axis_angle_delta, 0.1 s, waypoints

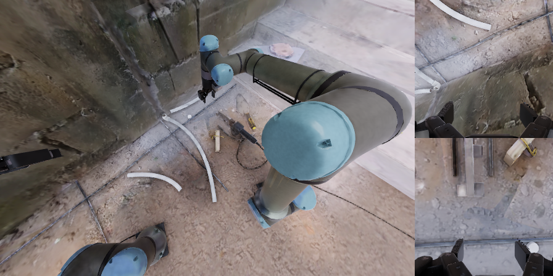R 638 -183 171, 0 0 -100, -34 94 0, 69. L 373 403 441, 50 -1 -87, 2 100 0, 87. Camera 150 0 753, 37 -13 -92, -34 -94 0

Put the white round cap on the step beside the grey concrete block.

right position: 2.4 10.6 -9.6; rotation: -0.27 -0.94 0.21 0.2; gripper: 7.0
